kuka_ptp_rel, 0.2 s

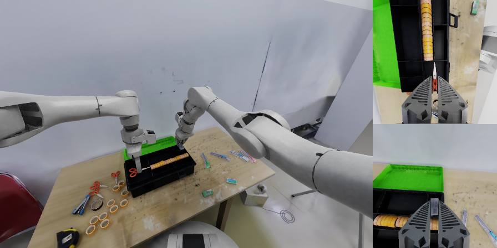R joints -7 8 -37 -44 37 -75 -9, 550 62 145, 39 21 -90, 49 -87 1, 23. L joints -15 50 97 -101 -19 75 -65, 360 263 136, -3 5 -100, -91 -41 0, 16. Base. Camera -120 26 672, 86 0 -50, -1 -100 -1

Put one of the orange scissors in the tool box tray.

R: PTP_REL {A1 -0.27, A2 0.32, A3 -1.99, A4 3.19, A5 1.73, A6 4.13, A7 -0.24}
R: GRIP(19.2)
L: PTP_REL {A1 2.32, A2 -1.59, A3 -0.13, A4 2.16, A5 -3.46, A6 0.46, A7 5.96}
L: GRIP(12.4)
